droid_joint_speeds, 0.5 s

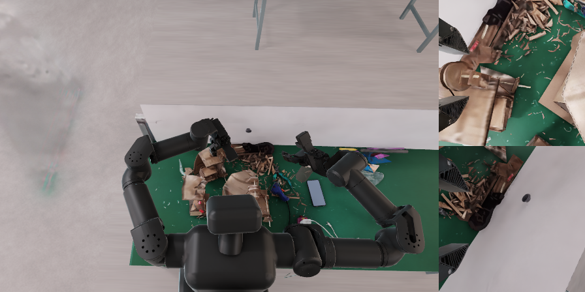R joints 26 -87 -38 -130 -90 54 -8, 476 -299 349, 65 27 -71, 53 -83 16, 71. L joints -91 27 -94 -93 -9 8 -79, 504 29 259, 13 -5 -99, -53 84 -11, 60. Camera -106 33 1394, 49 0 -87, 1 -100 0

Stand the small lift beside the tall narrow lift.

[0.00, 0.00, 0.00, 0.00, 0.00, 0.00, 0.00, 0.34, 0.00, 0.01, 0.00, -0.01, -0.01, 0.00, 0.01, 0.66]
